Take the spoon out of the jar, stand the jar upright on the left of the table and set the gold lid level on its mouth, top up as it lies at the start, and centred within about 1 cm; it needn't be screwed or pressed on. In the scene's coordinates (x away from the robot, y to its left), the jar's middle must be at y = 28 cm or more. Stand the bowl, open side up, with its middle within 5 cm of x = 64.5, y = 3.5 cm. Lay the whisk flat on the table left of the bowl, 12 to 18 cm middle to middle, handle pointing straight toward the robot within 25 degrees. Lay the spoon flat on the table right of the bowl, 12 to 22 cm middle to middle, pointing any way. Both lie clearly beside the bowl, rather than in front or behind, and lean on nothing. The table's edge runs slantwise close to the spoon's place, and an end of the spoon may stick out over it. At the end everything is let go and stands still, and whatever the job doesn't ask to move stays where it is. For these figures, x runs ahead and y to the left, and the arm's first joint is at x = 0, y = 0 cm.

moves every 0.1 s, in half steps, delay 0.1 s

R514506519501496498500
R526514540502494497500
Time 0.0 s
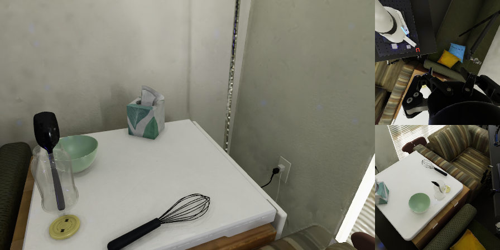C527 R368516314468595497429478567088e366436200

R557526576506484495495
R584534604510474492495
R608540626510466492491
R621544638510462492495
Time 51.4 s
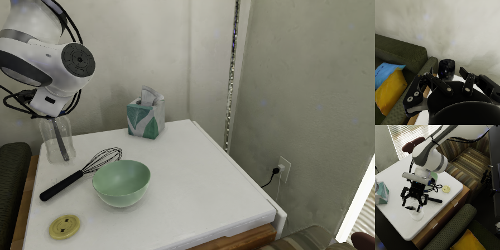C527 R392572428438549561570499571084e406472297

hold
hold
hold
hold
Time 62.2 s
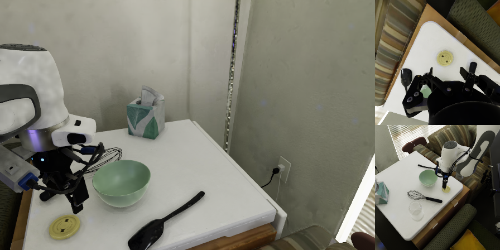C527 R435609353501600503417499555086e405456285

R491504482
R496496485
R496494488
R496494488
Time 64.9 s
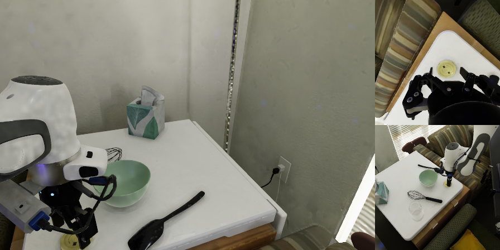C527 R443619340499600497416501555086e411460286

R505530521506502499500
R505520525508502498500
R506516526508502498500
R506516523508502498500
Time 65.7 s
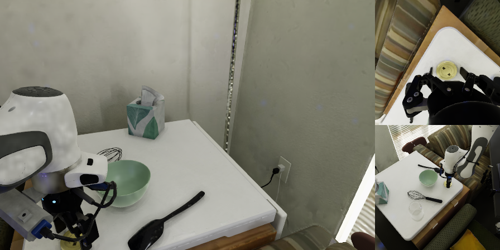C527 R443623342500600499416500555086e412463289

R502504504
hold
R499496497
R499496497
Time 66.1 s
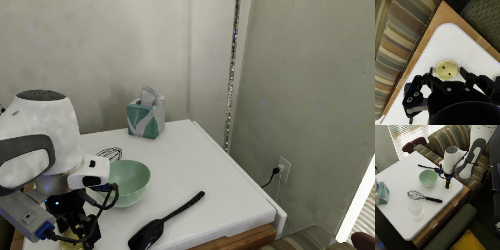C527 R443624343500600500417500555086e413465289

R497496498
R497496498
R498496496
R499496497
R499496497
R499496497
R499496497
R499496497
R499496497
R499496497
R499496497
R498496496
R498498496
R499498494
R499498494
R498498496
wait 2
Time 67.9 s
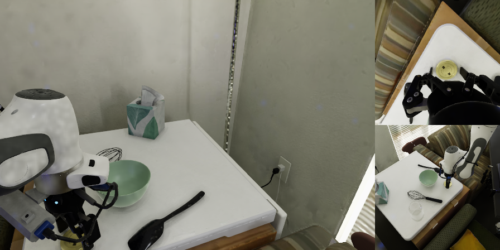C527 R443624343500600500417500555086e413464289

hold
hold
R500502500500500500460
R500502500500500500460
R500502500500500500460
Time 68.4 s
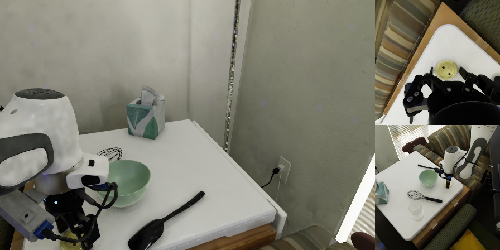C527 R443624342500600500417500555078e413464289

R500500500500500500460
R500502500500500500460
R500502500500500500460
R500502500500500500460
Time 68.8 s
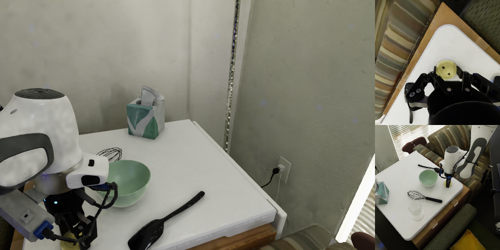C527 R443624342500600500417500555066e413464289

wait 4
R498476496
R492450490
R484404501
R475364512500498500490
R460342540500496500490
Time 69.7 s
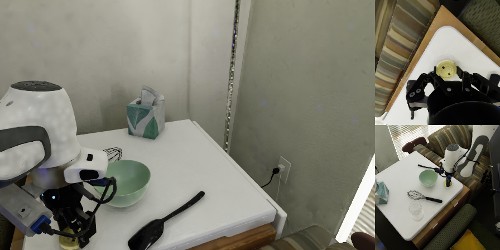C527 R443618343500600501416500555066e411460286

R446334565500494500490
R435350587
R431368603498496499490
R431390620497496498490
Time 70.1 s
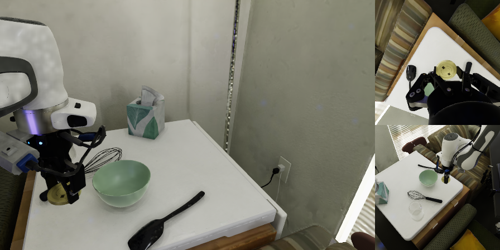C527 R436595353499600502414498551066e403449278

R434406634497496498490
R437422644495494497490
R440432650495494497490
R442444657496494495490
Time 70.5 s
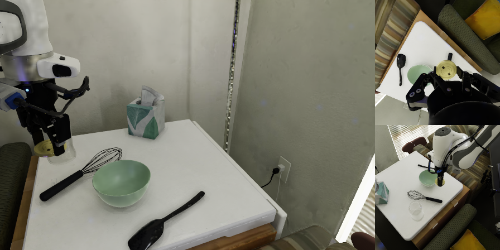C527 R425581368498600502412497548066e397446277

R442454664496496495490
R439468669496496495490
R438476674495496494490
R442500679496496492490
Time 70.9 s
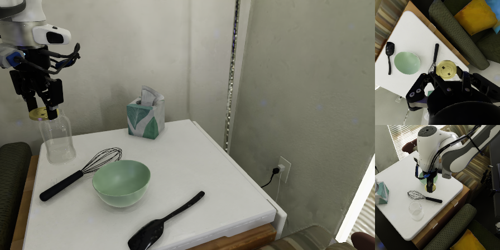C527 R412568392497600502410496543066e394452285

R447518685496496492490
R466554654497498493490
R481580626497500493490
R500586578497504493490
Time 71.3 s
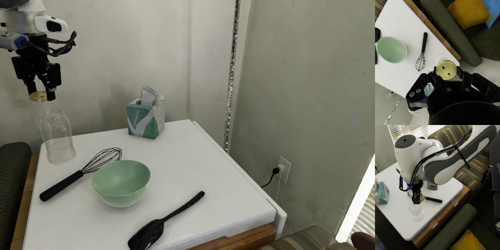C527 R401568413497600501408496538065e391467297

R509576540498506492490
R512548521498506492490
R511522515500506493490
R510506517503506492490
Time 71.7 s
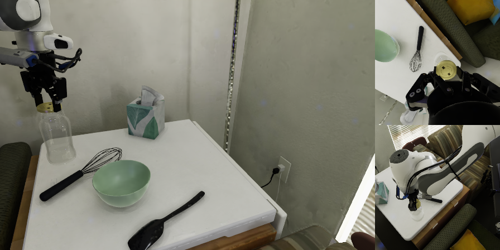C527 R401578417496600499407497538065e391478303

R509504516503506492490
R508506513500506493490
R509508511500506493490
R505510511500504493490
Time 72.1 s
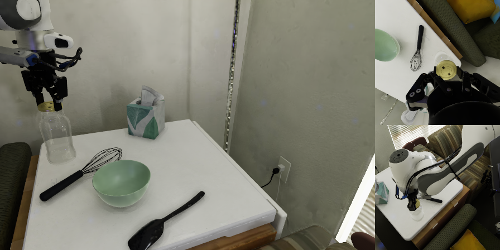C527 R401577418497600500408498539065e391478304

R503510507
R499508504
R498504503
R502498501
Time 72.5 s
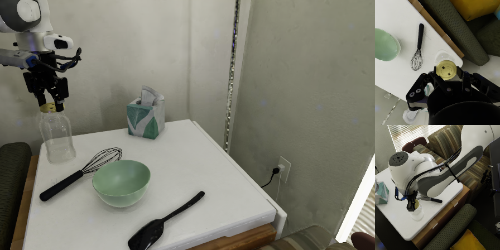C527 R402579419500600500408500540065e391480304

R501496498
R502496497
R501498496
R502498494
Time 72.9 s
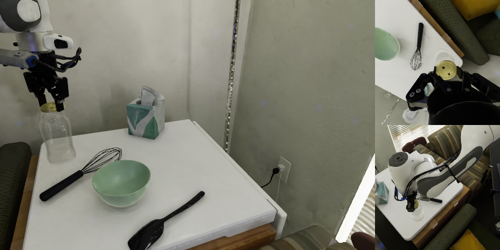C527 R402579420500600500408500540065e391481304

R502498494
R501498496
R502498497
R502498497
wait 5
R495502497
R492504494
R492508494
R492512494
R492514494
R492514494
R492514494
R491514496
R492512497
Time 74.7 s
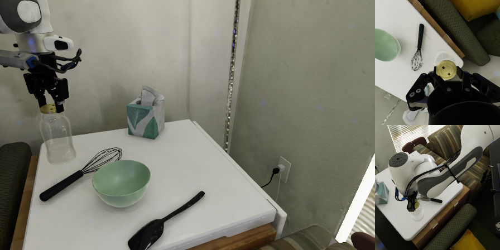C527 R402579419500600500408500540065e391481304

R492512497
R492512497
R491512499
R493512500
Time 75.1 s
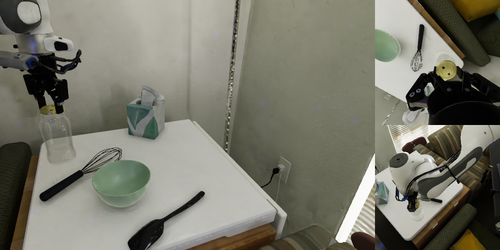C527 R402580418500600499408501540065e391481304

R495508504
R498506503
R501508503
R501508503
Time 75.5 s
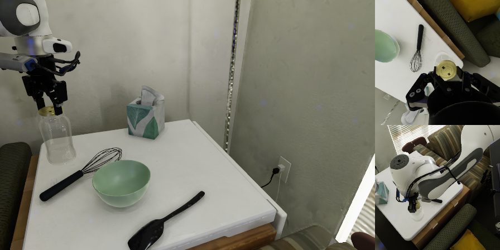C527 R401581418500600499408501540065e391481305

R501510503
R502512501
R502514501
R502514501
R500514500
R501512498
R500512500
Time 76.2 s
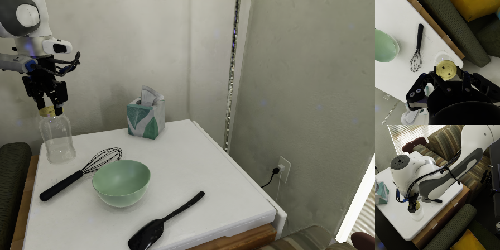C527 R401581419500600500408500540065e391481305

R502510501
R502510501
R500510500
R500510500
R500510500
R501506498
R501504498
R499504497502500501520
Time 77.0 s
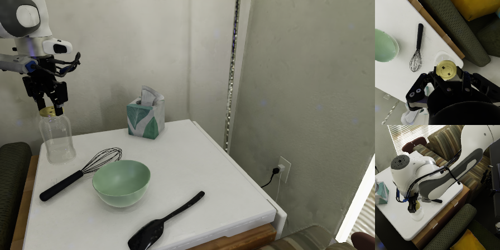C527 R401582419500600500408500540065e391481305

R499504497502500501520
R499504497502500501520
R501500498499500502514
R501492503502500501505
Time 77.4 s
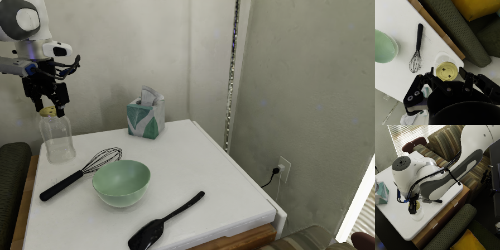C527 R401583418500600500408500540083e391480304

R501488506
R501488506
R501488503
R502490501
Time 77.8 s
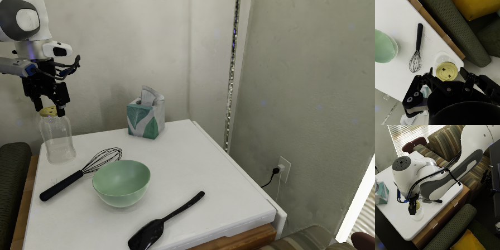C527 R401583418500600501408500540086e391480304

R502494501
hold
hold
R497482498
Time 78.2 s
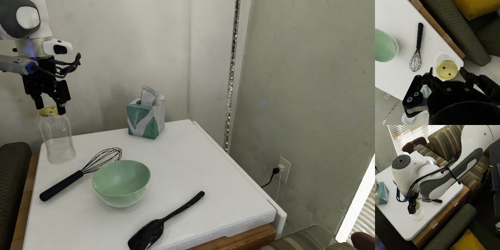C527 R401582419500600501408500540086e391479304

R497462498
R494422491
R491388482
R482374459
R474372439
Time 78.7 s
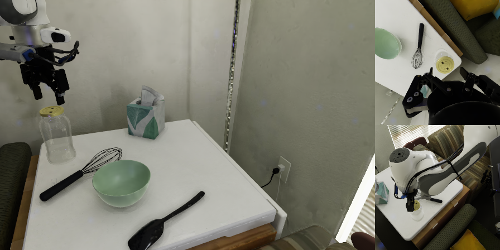C527 R401572420501600503408500540086e390475302

R471400429493500503500
R474426426493500503500
R481462440493502503500
R486488456494502501500
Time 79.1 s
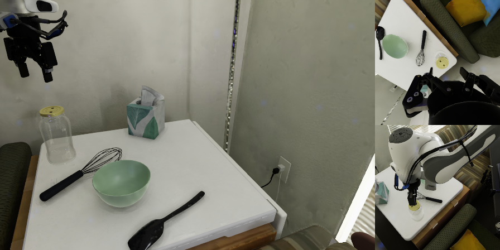C527 R398555414500600503408499539086e389464296

R490502469494504501500
R493506478
R493506485
R494502488
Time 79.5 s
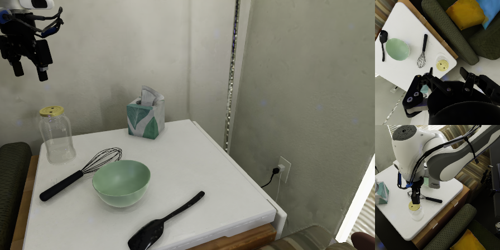C527 R398555411500600501408500539086e389461293

R494500491
R496498495
R497496498
hold
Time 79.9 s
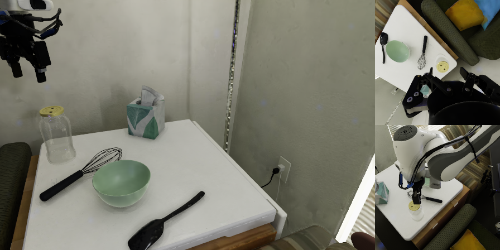C527 R397555409500600500408500540086e389460293

hold
hold
hold
hold
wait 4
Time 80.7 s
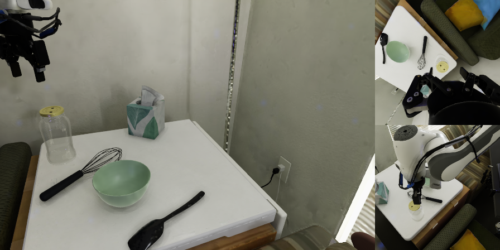C527 R397554409500600500408500540086e389460293

hold
hold
hold
hold
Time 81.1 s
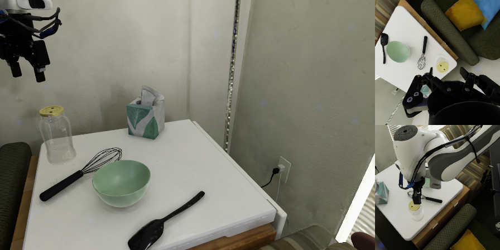C527 R397554409500600500408500540086e389460293

hold
hold
hold
hold
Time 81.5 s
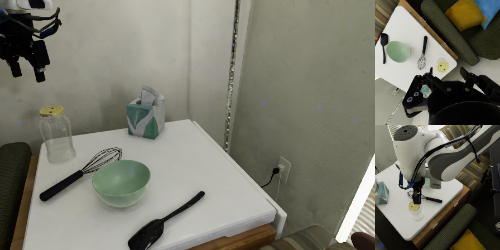C527 R397554409500600500408500540086e389460293

done
